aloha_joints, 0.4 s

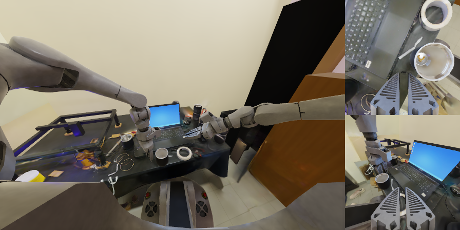R joints 25 -71 -139 -115 67 -5 23, 251 -68 168, 28 74 -61, 94 -35 0, 18. L joints -25 35 136 -102 -112 54 9, 188 181 42, 1 0 -100, -77 -64 0, 28. Base. Camera -236 26 613, 86 0 -51, 0 -100 0
[-0.445, 0.612, 2.368, -1.778, -1.962, 0.935, 0.159, 0.23, 0.441, -1.243, -2.418, -1.999, 1.163, -0.082, 0.405, 0.15, 0.000, 0.000, 0.000]

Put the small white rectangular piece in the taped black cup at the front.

[-0.408, 0.601, 2.373, -1.759, -1.923, 0.912, 0.142, 0.23, 0.441, -1.243, -2.418, -1.999, 1.163, -0.082, 0.405, 0.15, 0.000, 0.000, 0.001]
